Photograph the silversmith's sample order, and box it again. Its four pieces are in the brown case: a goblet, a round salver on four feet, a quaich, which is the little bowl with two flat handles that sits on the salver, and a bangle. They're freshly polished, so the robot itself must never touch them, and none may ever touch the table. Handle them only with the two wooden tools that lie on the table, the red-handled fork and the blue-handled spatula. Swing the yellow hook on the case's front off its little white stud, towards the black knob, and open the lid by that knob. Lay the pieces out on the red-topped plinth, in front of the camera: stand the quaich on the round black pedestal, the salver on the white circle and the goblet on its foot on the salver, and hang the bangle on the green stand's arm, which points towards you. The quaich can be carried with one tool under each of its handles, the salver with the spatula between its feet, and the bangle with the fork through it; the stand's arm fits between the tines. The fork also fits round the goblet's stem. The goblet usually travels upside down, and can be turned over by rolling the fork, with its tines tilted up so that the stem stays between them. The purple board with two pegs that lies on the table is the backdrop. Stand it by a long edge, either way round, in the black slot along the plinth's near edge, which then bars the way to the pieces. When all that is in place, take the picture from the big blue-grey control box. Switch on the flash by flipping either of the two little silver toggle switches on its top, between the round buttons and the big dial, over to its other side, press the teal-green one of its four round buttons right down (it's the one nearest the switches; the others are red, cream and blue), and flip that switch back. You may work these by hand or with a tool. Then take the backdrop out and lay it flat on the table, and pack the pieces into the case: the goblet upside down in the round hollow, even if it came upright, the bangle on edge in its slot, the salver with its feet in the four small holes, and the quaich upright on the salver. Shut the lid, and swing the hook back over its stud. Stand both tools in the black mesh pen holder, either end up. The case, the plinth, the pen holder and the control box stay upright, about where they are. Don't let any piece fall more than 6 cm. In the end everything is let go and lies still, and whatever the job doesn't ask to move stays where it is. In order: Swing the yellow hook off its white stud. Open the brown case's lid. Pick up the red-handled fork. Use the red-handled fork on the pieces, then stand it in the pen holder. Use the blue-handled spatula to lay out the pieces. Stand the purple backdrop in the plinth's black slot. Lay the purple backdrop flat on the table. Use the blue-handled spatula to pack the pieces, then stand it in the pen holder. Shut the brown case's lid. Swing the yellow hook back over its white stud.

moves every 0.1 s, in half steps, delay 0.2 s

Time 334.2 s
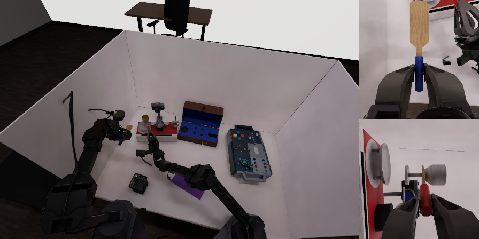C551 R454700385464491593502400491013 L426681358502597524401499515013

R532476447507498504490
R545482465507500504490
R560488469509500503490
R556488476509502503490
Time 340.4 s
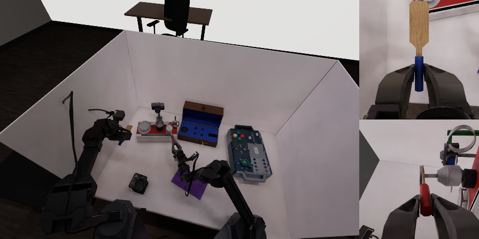C551 R497698369467477591494597523013 L426681358502597524401499515013

R582488516486516500490
R562490513489512500490
R564492520489514500490
R568496524487516499490
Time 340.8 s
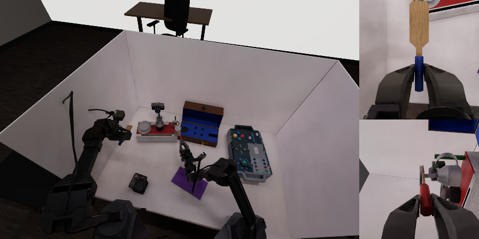C551 R508699371474484595498599516013 L426681358502597524401499515013

R553492520492512500490
R533498540493510502490
R512506554494508500490
R504504554494506500490
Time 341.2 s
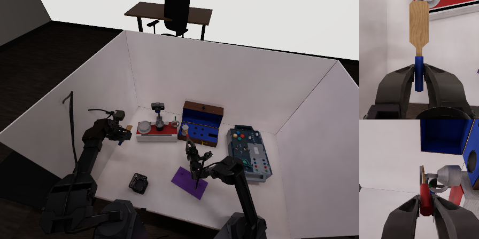C551 R518701375481492598501600508014 L426681358502597524401499515013

R502508549496504501490
R496508544497502500490
R495506540497502500490
R496502535
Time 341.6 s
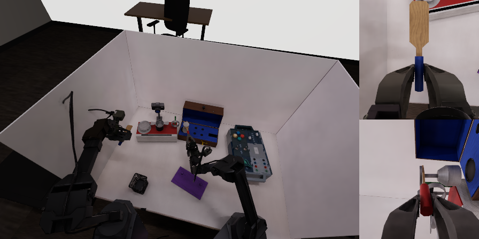C551 R518702383483495598501600505014 L426681358502597524401499515013

R498500525
R496500521499502501490
R496504518496502501490
R496506518
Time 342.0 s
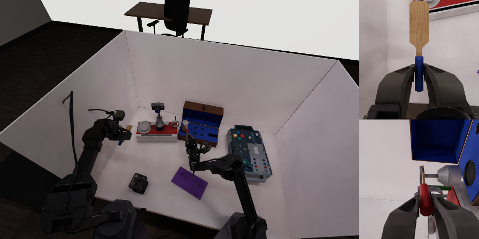C551 R517703387484497599502600504014 L426681358502597524401499515013

R495506517496502501490
R496506518
R499504513
R502498510
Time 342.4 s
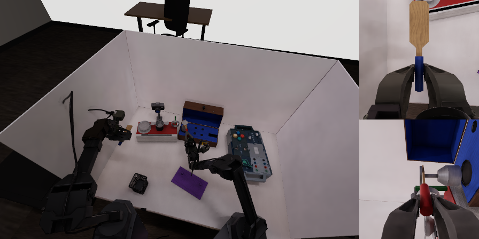C551 R516705389484500599502600501014 L426681358502597524401499515013

R500496508
R499494507
R502494507
R502494507
R502494507
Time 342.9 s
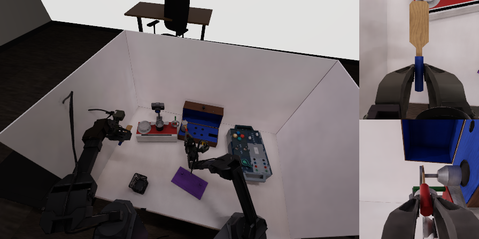C551 R516706389484500599502600500014 L426681358502597524401499515013

R501494504
hold
hold
hold
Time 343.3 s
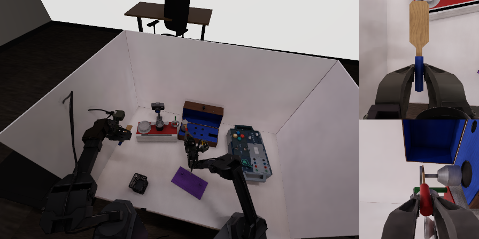C551 R516705390485499599501600501014 L426681358502597524401499515013

hold
R501504501
R503510500
R504514501
R501518499
R500516500
R499508499
R501504499
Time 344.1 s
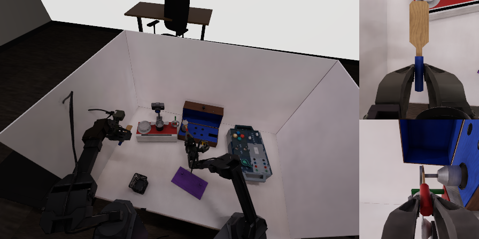C551 R517707390485500599502600501014 L426681358502597524401499515013

hold
hold
R499504499
hold
hold
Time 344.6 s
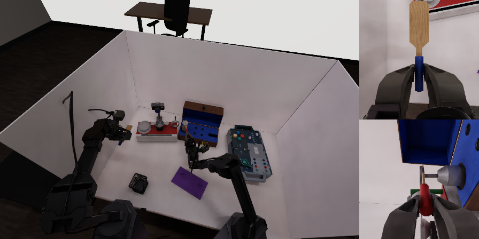C551 R517708390485499599502600501014 L426681358502597524401499515013

hold
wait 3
R500506500
R500510500
R500516500
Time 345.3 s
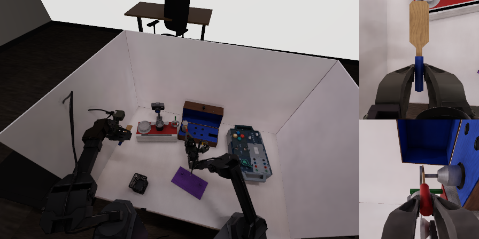C551 R517708390485499599501600501014 L426681358502597524401499515013

R500516500
R500512500
R500514500
R500518500
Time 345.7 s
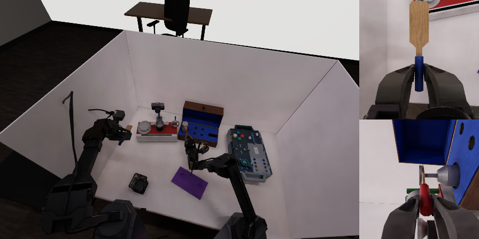C551 R517711390485499599501600501014 L426681358502597524401499515013

R500520497
R501512499
R500506500
hold
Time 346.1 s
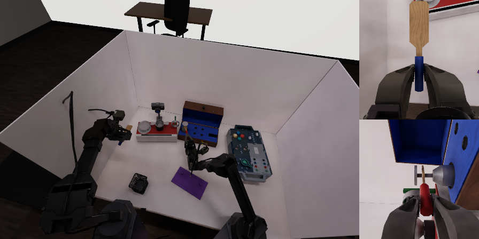C551 R517713390485499599501600501014 L426681358502597524401499515013

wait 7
R501498499 L517524508501502499490
R501492499 L537544516503506497490
R503492497 L548562519501506496490
R501490490 L554570519500508497490
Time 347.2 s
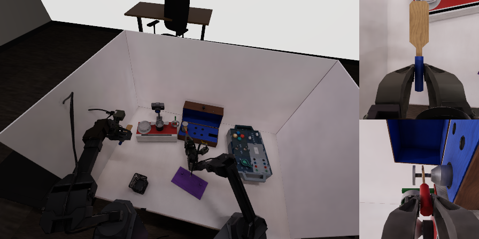C551 R517714390485499599501600501014 L427682359503597526401499516013

R500488483 L553572520501508499490
R497484483503500503490 L543560513
R495482482 L543560513500504497490
R491482478 L546564516500506497490
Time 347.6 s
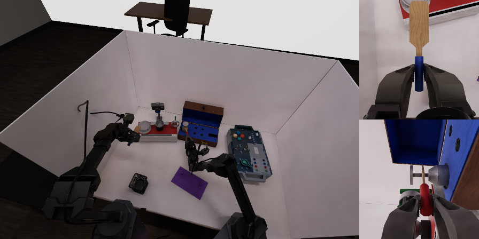C551 R518715389486500599502600500014 L437693364505596528402499521013

R493482479 L538558512
R495482476 L540554522501504499490
R497484472 L537556533504504499490
R497484466 L526558531500502500490
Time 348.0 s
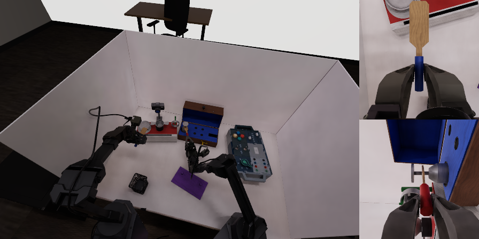C551 R518714386486500599501600501014 L444701368507595529403500523013

R498482462 L516550527497500500490
R496486452 L506530517
R496490443500496500490 L502512510
R485486435496494499490 L503502506
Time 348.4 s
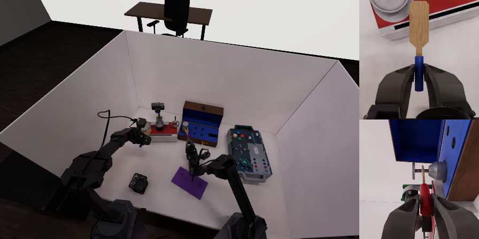C551 R519714381486499599501600501014 L447710371508596529403500524013

R475484431491494497490 L501500504
R457474433490492496490 L503500503
R445472433487490496490 L503500503
R461478454491492497490
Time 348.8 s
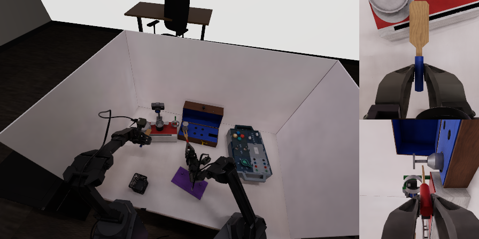C551 R515713370483504598502600497014 L447711372507596529403500524013

R454478472496492499490
R443472484499494499490
R428462486500492500490
R442466488501492501490
